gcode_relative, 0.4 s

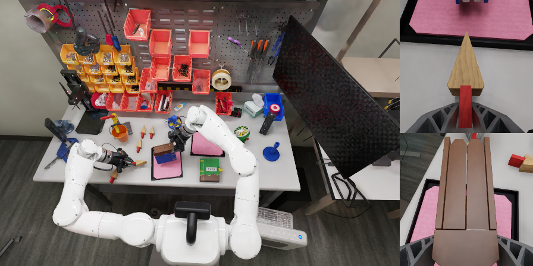R 449 153 157, -19 53 -82, 94 34 0, 44. L 384 393 49, 16 -58 -80, -97 -26 0, 10. Camera -113 -34 1198, 54 3 -84, 7 -100 1

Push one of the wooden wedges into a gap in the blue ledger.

T1 G91 G1 X1.7 Y-1.0 Z-16.3 A0.3 B0.4 C0.6 S0.0
T2 G91 G1 X0.0 Y0.0 Z0.0 A0.0 B0.0 C0.0 S0.0
